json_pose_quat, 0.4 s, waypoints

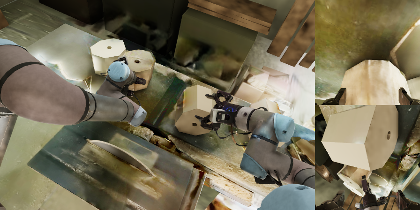R 570 -125 225, 49 69 -53, -85 25 -45, 88. L 773 212 63, 64 0 -77, 1 100 0, 88. Camera 18 -4 868, 62 5 -78, 22 -97 11
{"right": {"position": [0.570, -0.125, 0.225], "rotation": [0.475, -0.605, 0.633, 0.095], "gripper": 0.088}, "left": {"position": [0.773, 0.212, 0.063], "rotation": [0.341, 0.003, 0.940, 0.000], "gripper": 0.088}}

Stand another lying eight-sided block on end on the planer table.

{"right": {"position": [0.570, -0.138, 0.229], "rotation": [0.471, -0.581, 0.653, 0.121]}, "left": {"position": [0.741, 0.193, 0.070], "rotation": [0.356, 0.060, 0.933, -0.019]}}
